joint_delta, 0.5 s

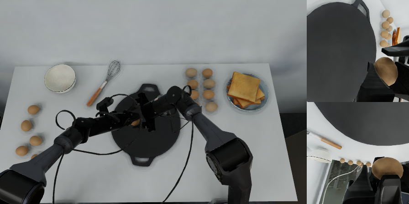R joints 26 118 -85 54 56 67, 340 33 121, -10 73 -68, -95 -27 -15, 62. L joints -22 99 -51 -88 29 38, 342 38 118, 36 -68 -64, 7 -66 75, 41. Camera 67 -48 985, 36 1 -93, -2 -100 -1

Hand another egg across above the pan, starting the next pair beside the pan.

R501502508500497495482 L500501500500498501495
